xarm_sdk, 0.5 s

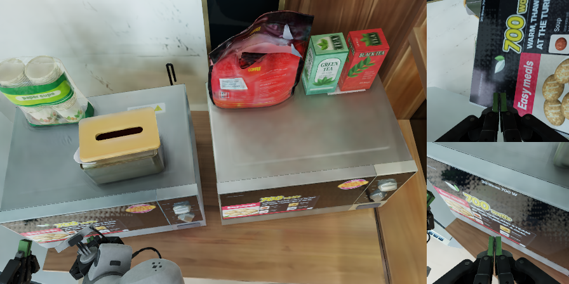R 220 562 240, 25 74 -63, 94 -33 -1, 0. L 119 719 207, 84 30 45, 42 16 -89, 0. Camera 236 157 1122, 37 31 -88, 55 -83 -6
right.set_servo_cartesian([220.1, 561.6, 239.7, -179.1, -50.9, 70.1])
right.set_gripper_position(0)
left.set_servo_cartesian([119.1, 719.2, 207.0, -63.2, 0.1, -70.0])
left.set_gripper_position(0)

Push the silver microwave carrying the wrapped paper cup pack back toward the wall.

right.set_servo_cartesian([217.2, 562.9, 243.6, -179.5, -51.3, 70.4])
right.set_gripper_position(4)
left.set_servo_cartesian([119.1, 719.2, 207.1, -63.3, 0.2, -70.1])
left.set_gripper_position(2)
